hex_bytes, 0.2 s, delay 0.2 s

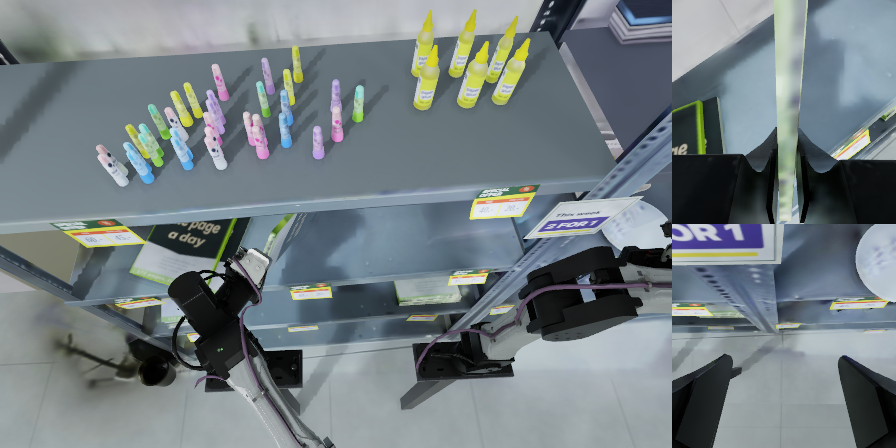R 548 708 305, -3 56 83, 100 -3 5, 87. L -154 759 350, 47 19 86, 83 23 -50, 11. Camera 931, -1 87 50, 100 1 0

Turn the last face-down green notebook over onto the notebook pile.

8008008008008008000007D77BE7C38BB7FE644FFF
